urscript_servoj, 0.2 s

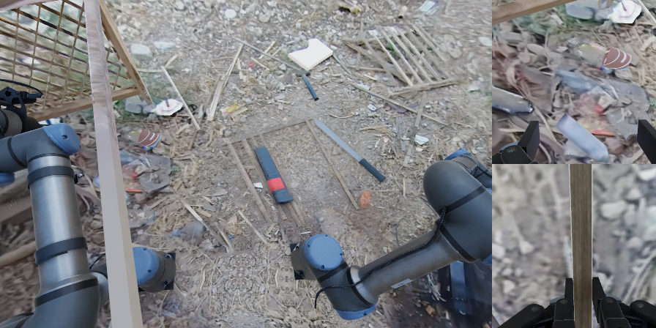R joints -155 -131 -82 -58 90 -58, 175 -1003 14, 0 1 -100, -14 -99 -1, 18. L joints 108 -112 105 -110 -98 16, 384 529 429, 48 0 -88, -2 -100 -1, 87. Camera -126 -45 1092, 47 -3 -88, -7 -100 -1
servoj([-2.7112, -2.2875, -1.4234, -1.0091, 1.5750, -1.0093]) # right
rq_move(201) # right
servoj([1.8919, -1.9618, 1.8360, -1.9256, -1.7166, 0.2865]) # left
rq_move(2) # left

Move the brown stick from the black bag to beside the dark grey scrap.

servoj([-2.7112, -2.2795, -1.4189, -1.0212, 1.5750, -1.0093]) # right
rq_move(255) # right
